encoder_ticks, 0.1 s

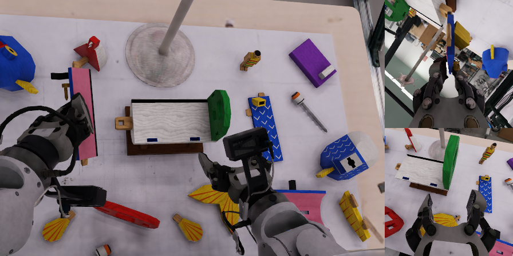R joints -104 -71 56 -98 -82 22 12, 322 -89 86, 80 21 -56, 27 -96 3, 89. L joints 64 -31 -16 -104 175 -9 -18, 372 173 158, 71 -47 -52, 11 80 -59, 7. Camera 147 199 852, 26 -28 -92, -8 -96 27
863,1245,2682,930,1115,2300,2182,89,2772,1694,1871,862,4034,1948,1842,7

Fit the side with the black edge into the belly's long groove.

863,1245,2682,930,1115,2300,2182,89,2588,1699,2035,856,4042,1941,1871,0
